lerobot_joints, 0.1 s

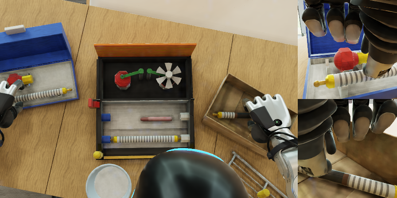R joints -20 -73 -3 -1 -42 -19 15, 281 -205 72, 2 12 -99, -94 -35 -6, 20, tips -10 -89 135, -11 -121 137, 0 -89 87, 13 -92 84, 29 -94 79. L joints -12 40 -11 16 31 -6 24, 233 305 74, 28 -18 -94, 96 12 26, 25, tips -7 86 142, -9 123 145, 3 86 87, 16 91 87, 32 92 84. Camera 149 27 879, 16 0 -99, 18 -98 3
{"right_j1.pos": -19.5, "right_j2.pos": -72.5, "right_j3.pos": -3.5, "right_j4.pos": -0.6, "right_j5.pos": -42.1, "right_j6.pos": -18.5, "right_j7.pos": 15.2, "right_grip.pos": 24, "right_thumb_x.pos": -10.4, "right_thumb_y.pos": -88.9, "right_thumb_z.pos": 135.0, "right_index_x.pos": -11.3, "right_index_y.pos": -121.4, "right_index_z.pos": 136.5, "right_middle_x.pos": -0.1, "right_middle_y.pos": -88.7, "right_middle_z.pos": 86.8, "right_ring_x.pos": 13.2, "right_ring_y.pos": -91.7, "right_ring_z.pos": 84.0, "right_little_x.pos": 29.4, "right_little_y.pos": -94.1, "right_little_z.pos": 78.9, "left_j1.pos": -11.6, "left_j2.pos": 40.1, "left_j3.pos": -11.0, "left_j4.pos": 16.0, "left_j5.pos": 31.3, "left_j6.pos": -5.6, "left_j7.pos": 23.7, "left_grip.pos": 28, "left_thumb_x.pos": -7.4, "left_thumb_y.pos": 85.8, "left_thumb_z.pos": 142.0, "left_index_x.pos": -9.0, "left_index_y.pos": 123.0, "left_index_z.pos": 144.8, "left_middle_x.pos": 3.3, "left_middle_y.pos": 85.7, "left_middle_z.pos": 87.4, "left_ring_x.pos": 16.4, "left_ring_y.pos": 91.0, "left_ring_z.pos": 87.2, "left_little_x.pos": 32.0, "left_little_y.pos": 91.9, "left_little_z.pos": 84.0}

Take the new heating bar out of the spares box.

{"right_j1.pos": -15.2, "right_j2.pos": -77.2, "right_j3.pos": -13.1, "right_j4.pos": -10.5, "right_j5.pos": -33.3, "right_j6.pos": -15.6, "right_j7.pos": 24.2, "right_grip.pos": 28, "right_thumb_x.pos": -10.2, "right_thumb_y.pos": -89.4, "right_thumb_z.pos": 134.8, "right_index_x.pos": -11.2, "right_index_y.pos": -120.7, "right_index_z.pos": 136.3, "right_middle_x.pos": -0.1, "right_middle_y.pos": -88.7, "right_middle_z.pos": 86.7, "right_ring_x.pos": 13.2, "right_ring_y.pos": -91.7, "right_ring_z.pos": 84.0, "right_little_x.pos": 29.4, "right_little_y.pos": -94.1, "right_little_z.pos": 78.9, "left_j1.pos": -13.5, "left_j2.pos": 38.5, "left_j3.pos": -12.6, "left_j4.pos": 19.9, "left_j5.pos": 32.4, "left_j6.pos": -6.3, "left_j7.pos": 25.5, "left_grip.pos": 33, "left_thumb_x.pos": -7.2, "left_thumb_y.pos": 86.5, "left_thumb_z.pos": 141.8, "left_index_x.pos": -9.0, "left_index_y.pos": 122.9, "left_index_z.pos": 144.8, "left_middle_x.pos": 3.3, "left_middle_y.pos": 85.7, "left_middle_z.pos": 87.4, "left_ring_x.pos": 16.4, "left_ring_y.pos": 91.0, "left_ring_z.pos": 87.2, "left_little_x.pos": 32.0, "left_little_y.pos": 91.9, "left_little_z.pos": 84.0}
